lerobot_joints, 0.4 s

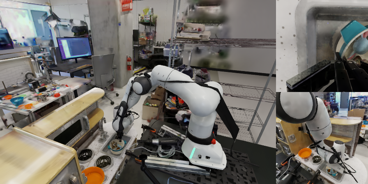R joints -13 76 -1 -88 0 164 -19, 587 -138 -16, 0 0 -100, -9 100 0, 4. Camera 40 661 894, 39 -82 -42, -90 -43 0
{"j1.pos": -12.5, "j2.pos": 75.8, "j3.pos": -0.7, "j4.pos": -87.7, "j5.pos": -0.4, "j6.pos": 164.2, "j7.pos": -18.8, "grip.pos": 4}

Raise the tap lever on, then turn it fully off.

{"j1.pos": -12.5, "j2.pos": 75.7, "j3.pos": -0.7, "j4.pos": -88.0, "j5.pos": -0.4, "j6.pos": 164.2, "j7.pos": -18.8, "grip.pos": 25}
